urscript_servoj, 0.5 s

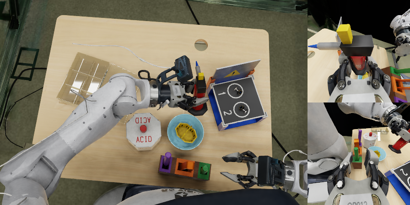R joints -40 -1 -10 -117 -61 -34 -39, 219 -136 165, 8 99 -12, 100 -8 -3, 35. L joints 61 -67 -40 -84 37 -37 -19, 424 -74 165, 15 -96 -22, -94 -21 27, 34. Camera 125 50 1030, 29 2 -96, 8 -100 0
servoj([-0.6986, -0.0190, -0.1783, -2.0488, -1.0613, -0.5952, -0.6822]) # right
rq_move(184) # right
servoj([1.0659, -1.1756, -0.6979, -1.4575, 0.6465, -0.6476, -0.3261]) # left
rq_move(186) # left

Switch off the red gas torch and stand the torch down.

servoj([-0.5523, 0.0388, -0.0276, -2.1793, -0.7133, -0.7722, -0.2816]) # right
rq_move(183) # right
servoj([1.0482, -1.1615, -0.6711, -1.4565, 0.6338, -0.6369, -0.3081]) # left
rq_move(255) # left
